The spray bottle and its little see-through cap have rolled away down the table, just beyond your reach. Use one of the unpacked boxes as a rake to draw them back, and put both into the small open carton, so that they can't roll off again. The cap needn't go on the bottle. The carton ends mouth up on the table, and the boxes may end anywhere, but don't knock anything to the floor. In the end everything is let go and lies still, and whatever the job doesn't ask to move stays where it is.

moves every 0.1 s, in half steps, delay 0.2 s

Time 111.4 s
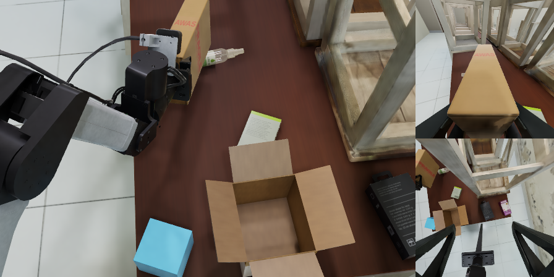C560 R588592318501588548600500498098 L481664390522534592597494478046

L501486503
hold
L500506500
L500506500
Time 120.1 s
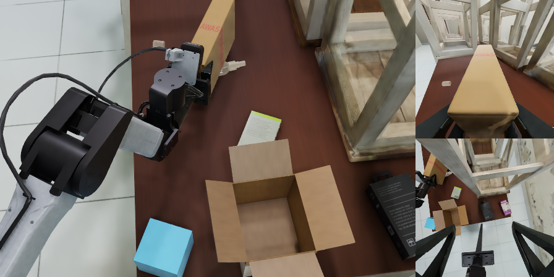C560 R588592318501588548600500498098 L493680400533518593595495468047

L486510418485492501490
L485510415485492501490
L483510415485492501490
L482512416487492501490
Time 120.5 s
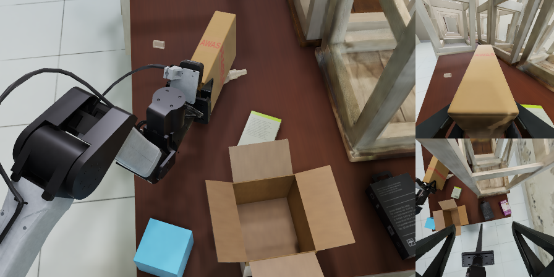C560 R588592318501588548600500498098 L493679388533520592594493467047

L481514420486492503490
L479514430486492503490
L479514437486492503490
L478516445486490503490
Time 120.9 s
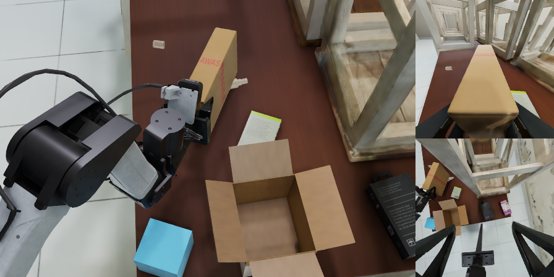C560 R588592318501588548600500498098 L493678375534522592594492467047

L478516449488490504490
L479506460487492506490
L480496467487492506490
L480468480489492507490
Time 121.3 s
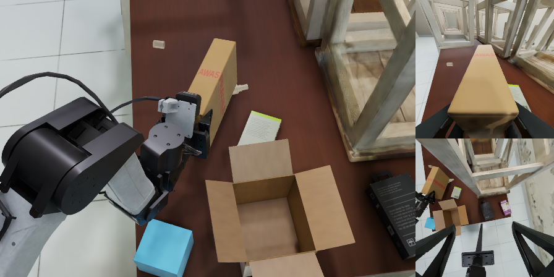C560 R588592318501588548600500498098 L492677367533524591594490468047

L481446487489492507490
L487422489492494505490
L489410489492494505490
L487446489489494507490
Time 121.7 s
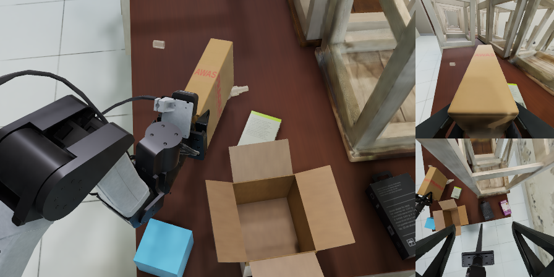C560 R588592318501588548600500498098 L491671365532525591595491469047

L486492486486496508490
L485536484483496511490
L484556481480496514490
L485550482481496512490
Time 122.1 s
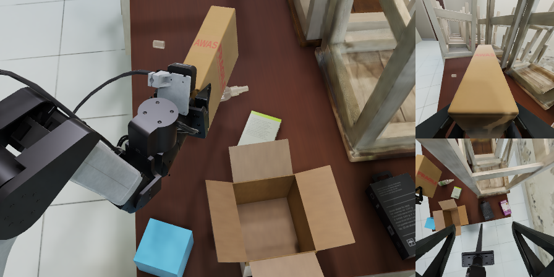C560 R588592318501588548600500498098 L491655366532520592595489469047

L485544484483496511490
L488536487486496510490
L492522493492498505490
L497506497
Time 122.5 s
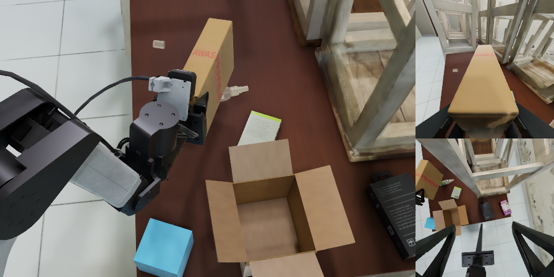C560 R588592318501588548600500498098 L490661364530528591595491471047

hold
L500494500
L500494500
L502494501
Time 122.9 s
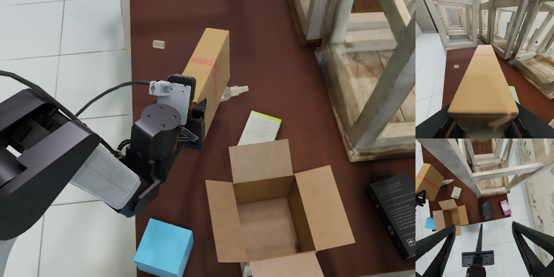C560 R588592318501588548600500498098 L489662364530530591596492472046

L502492501
L502492501
L501494503
L501492503
L501492503
L501494503
L499494502
L501494503
L499494502
L501494503
L501494503
L501494503
L502496501
L490496526502498501490
L479498550504498501490
L475498574506498502490
L468504591506498502490
L468526591502500507490
L483558556493504512490
L486580548487506517490
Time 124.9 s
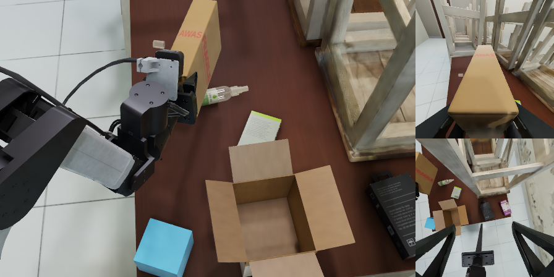C560 R588592318501588548600500498098 L483652378525519595597489477046

L486586555486508516490
L482578572488506515490
L483570556489506513490
L476568557491504514490
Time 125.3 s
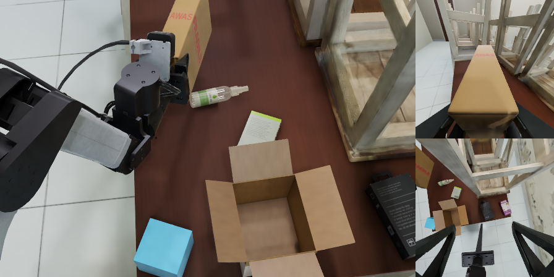C560 R588592318501588548600500498098 L480654387524519595597490478046

L480572561491506514490
L480576576491506514490
L484578554487506512490
L480580554487506512490
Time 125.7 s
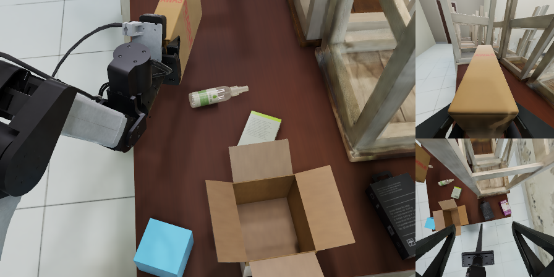C560 R588592318501588548600500498098 L476653396522517596598492480046

L480582559487506512490
L481584574489506513490
L483584551487506512490
L479590552487506512490
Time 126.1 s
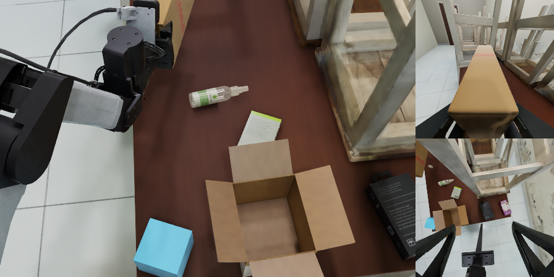C560 R588592318501588548600500498098 L471654409520515597598493481046

L478596558487506512490
L483596564489506511490
L478600558487504512490
L480602548487504512490
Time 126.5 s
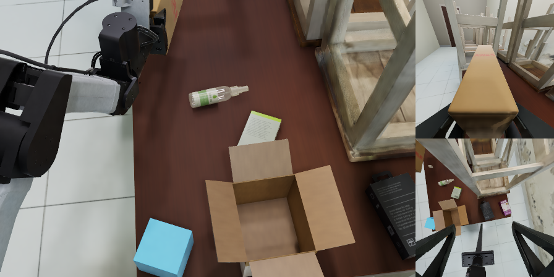C560 R588592318501588548600500498098 L467656419518513597598495482046

L485600541485506511490
L488596532486506510490
L491594524486508510490
L493590519486508510490
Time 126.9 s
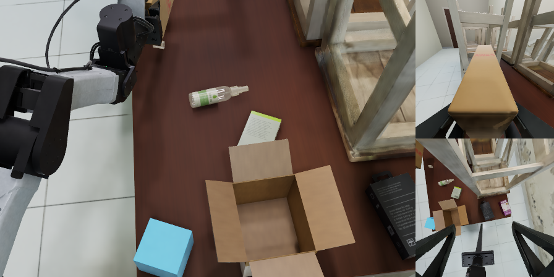C560 R588592318501588548600500498098 L463659427516513598599496484046

L496586516486508510490
L495584513486506508490
L496584511488506508490
L494584511488506508490
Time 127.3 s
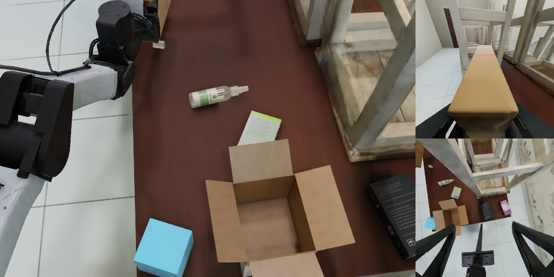C560 R588592318501588548600500498098 L462661431516513598599497484046

L494586511488506508490
L493584506486506508490
L496582500486506508490
L497580497486506508490
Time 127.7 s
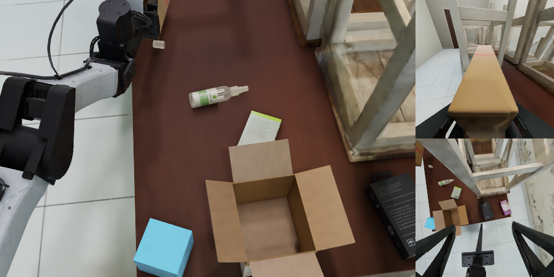C560 R588592318501588548600500498098 L461662433516512598599497485046

L500576496489506507490
L500574496489506507490
L501574496489506507490
L500572496489506507490
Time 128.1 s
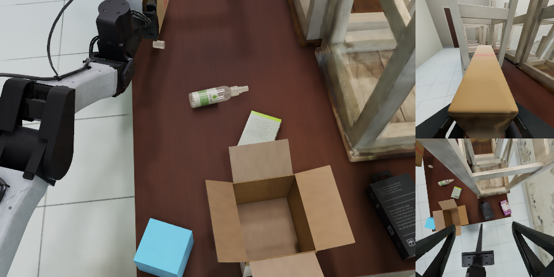C560 R588592318501588548600500498098 L461663433516513598599498484046

L498560493490504505490
L498536495492502504490
L498508499
L502488501
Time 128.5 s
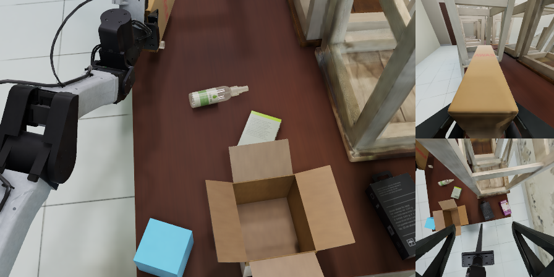C560 R588592318501588548600500498098 L461673432518520596598499482046

L503484503
L501484503
L501484503
L501484503
L501486503
L501486503
L501486503
L501486503
L501486503
L501486503
L501486503
L501486503
L501488503
L501490503
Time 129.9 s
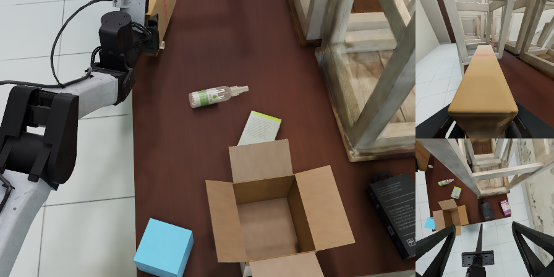C560 R588592318501588548600500498098 L461673432518520596598500482046

L500492500
L500496500
hold
hold
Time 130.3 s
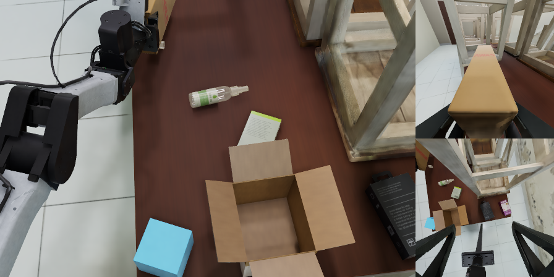C560 R588592318501588548600500498098 L461672433518519597598500482046

hold
L498526499
L497552501
L497576501
L495610496
L493626489489500502490
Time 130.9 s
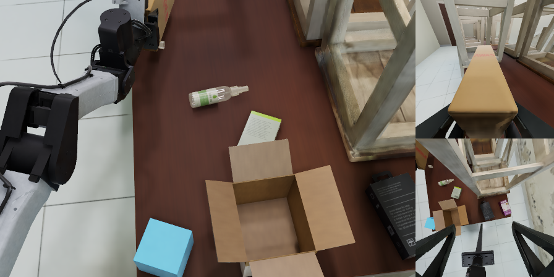C560 R588592318501588548600500498098 L461670434518514597598499482046

L492626486486500503490
L492588486489500502490
L493550489491500501490
L494530483493500502490
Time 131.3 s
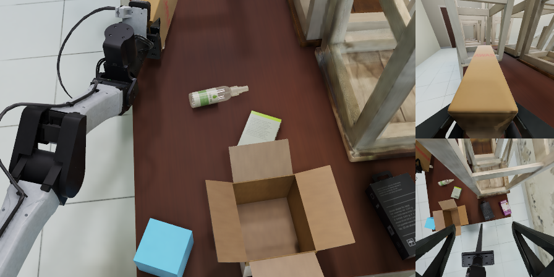C560 R588592318501588548600500498098 L461680434518514597598499482046

L494528476493500502490
L494518470491500501490
L496496471493500502490
L497498463491500501490
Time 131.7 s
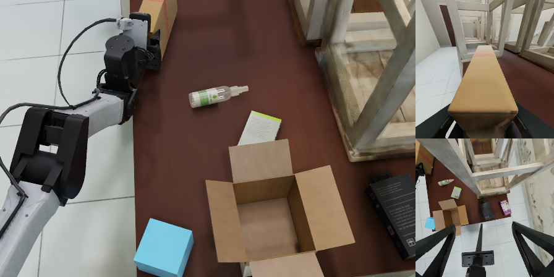C560 R588592318501588548600500498098 L461685431518515597598499482046

L496498458493500502490
L496498454493500502490
L495498449493500502490
L498496444491500501490
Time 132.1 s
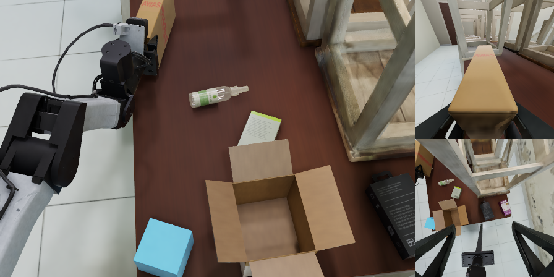C560 R588592318501588548600500498098 L459685425518517597598500482046

L500496438491500501490
L502496432491500501490
L501496428491500501490
L501496423491500501490
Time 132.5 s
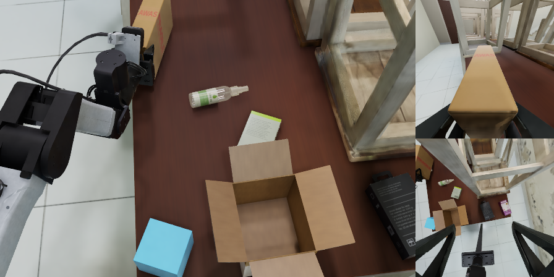C560 R588592318501588548600500498098 L458684416518519596598500481046

L498494418491498501490
L497494416491498501490
L497494411489498500490
L495496411489498500490
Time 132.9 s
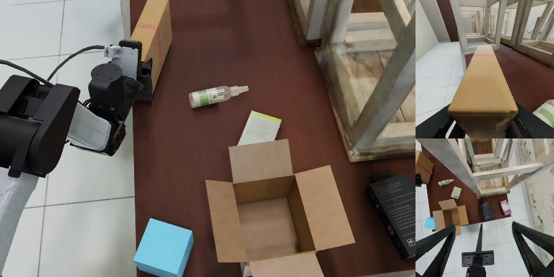C560 R588592318501588548600500498098 L458682404519522596598500481046

L493496410489496500490
L493498416489496500490
L493500423489496500490
L491502433489496500490
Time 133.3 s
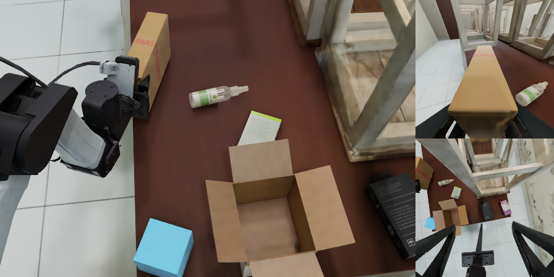C560 R588592318501588548600500498098 L458681391519526595598501480046

L491504439489496500490
L491494450489496500490
L492484459492496499490
L492460469492496499490
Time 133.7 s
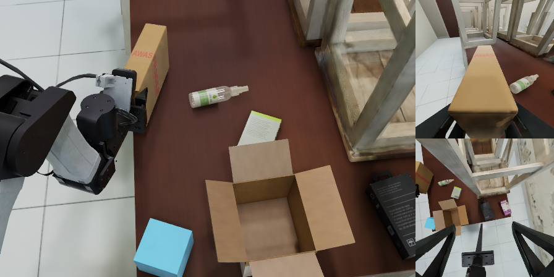C560 R588592318501588548600500498098 L457680383519528594598501480046

L493438478494496500490
L494418483492496499490
L492412480489496500490
L491456478484496503490
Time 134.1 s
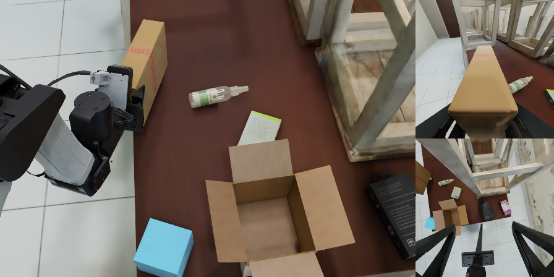C560 R588592318501588548600500498098 L457671381519527594598500480046

L491508473480496503490
L490554471474496505490
L490574469472496507490
L490568471474496505490
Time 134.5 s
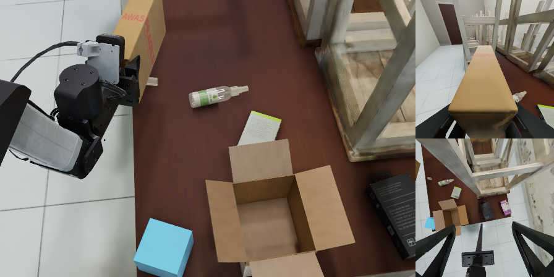C560 R588592318501588548600500498098 L457654382519521596598499480046

L491558473479496505490
L493550478482498504490
L495534485486498503490
L498518495493498502490
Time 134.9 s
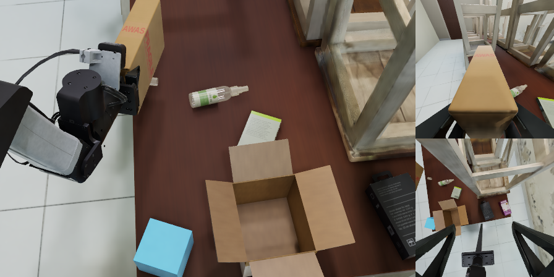C560 R588592318501588548600500498098 L456660379518529594598500481046

L499506497
hold
hold
hold
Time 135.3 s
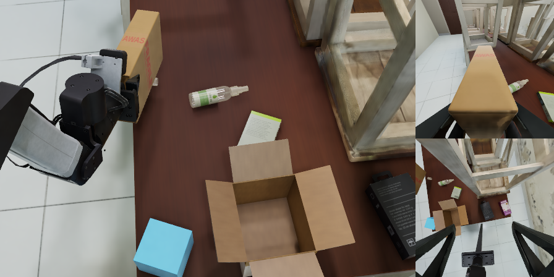C560 R588592318501588548600500498098 L456663378517532593598500482046

L512504524504504500490
L527508548507506498490
L541510573510508497490
L549514587511512498490
L554520584509514499490
L542522558506512500490
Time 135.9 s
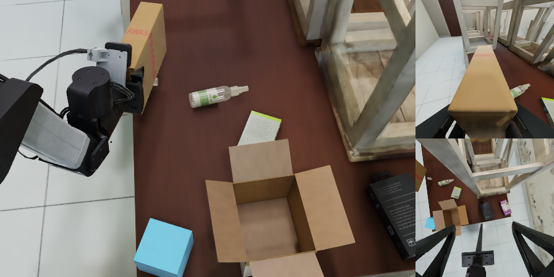C560 R588592318501588548600500498098 L459663387518527595598499482046

L543526557504514501490
L547528562504516501490
L553526575508516501490
L557526577508516501490
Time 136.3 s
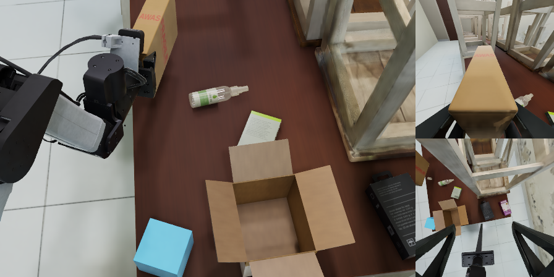C560 R588592318501588548600500498098 L464665397520523595598498480046

L557528575507518503490
L552528562505518504490
L552530562505518504490
L550534566507518505490
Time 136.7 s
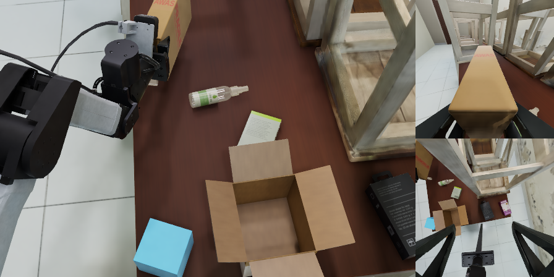C560 R588592318501588548600500498098 L471666410524518595597497476046

L542530548504514506490
L540544541502514505490
L538556540502514507490
L537568539504514506490
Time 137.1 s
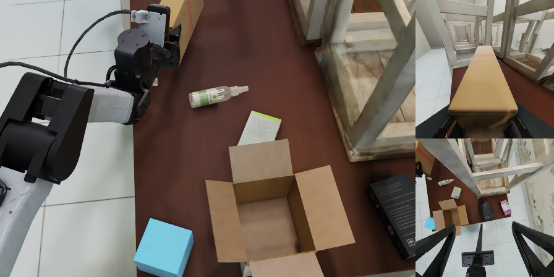C560 R588592318501588548600500498098 L476669419527515595596497473046

L528578523500512506490
L520578510497512507490
L518558504497510507490
L516540502502510505490
